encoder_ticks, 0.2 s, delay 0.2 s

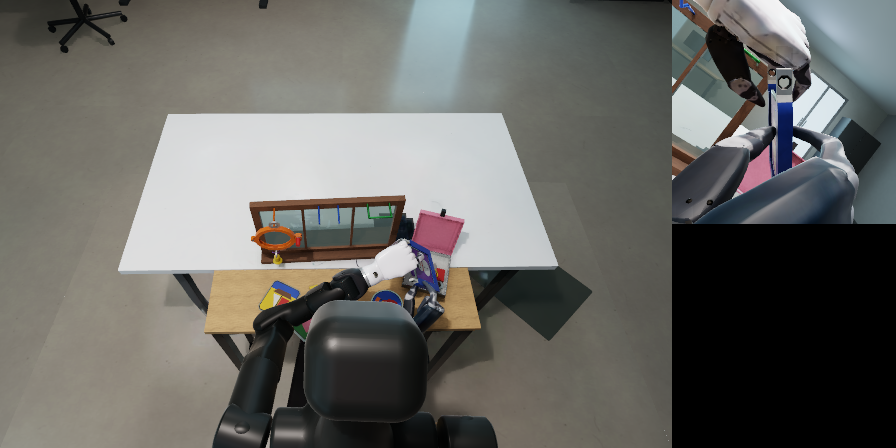R joints -3 9 13 -13 -46 11 -57, 398 -186 219, 94 10 32, -12 -79 60, 13, tips 1 93 166, 1 131 179, -12 97 120, -32 101 120, -51 103 118. L joints -56 7 -44 0 79 -5 -12, 469 -168 232, 67 -43 -60, 5 -78 62, 24, tips -13 110 155, -14 159 161, 5 116 106, 20 117 104, 41 119 104. Camera -81 41 1200, 56 1 -83, 3 -100 1
2015,2149,2198,1898,1521,2168,1403,13,1,93,166,1,131,179,-12,97,120,-32,101,120,-51,103,118,1407,2132,1543,2048,2944,1991,1917,24,-13,110,155,-14,159,161,5,116,106,20,117,104,41,119,104

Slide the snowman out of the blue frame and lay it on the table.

2015,2149,2198,1898,1521,2168,1403,0,1,93,166,1,130,179,-12,97,120,-32,101,120,-51,103,118,1405,2128,1540,2064,2949,1992,1926,31,-13,111,155,-14,159,161,5,116,106,20,117,104,41,119,104
